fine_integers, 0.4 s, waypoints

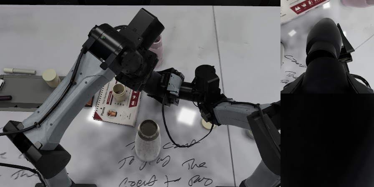R 341 6 129, 32 91 -25, 92 -23 33, 75. L 293 37 283, 27 -24 -93, 79 -49 36, 44. Camera -47 33 900, 42 2 -91, 2 -100 -1
34107,648,12898,-15041,-15194,-14906,7450,29337,3738,28338,24385,13455,1792,4445

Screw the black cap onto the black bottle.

34054,725,12863,-15025,-15195,-14913,3388,30430,4078,28099,23957,13219,1895,3912
